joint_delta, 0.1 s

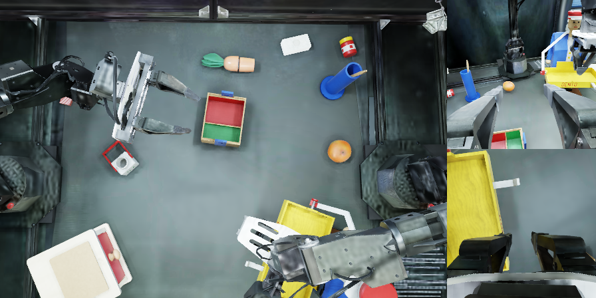R joints 16 0 7 0 75 -45, -105 -102 191, -3 13 -99, 48 87 10, 23. L joints 39 -5 39 69 -61 -52, 117 41 273, -27 -96 -1, -96 27 2, 49. Camera -7 3 835, 11 -4 -99, -1 -100 4

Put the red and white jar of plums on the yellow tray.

R386470467532466524507 L500500500500500500501
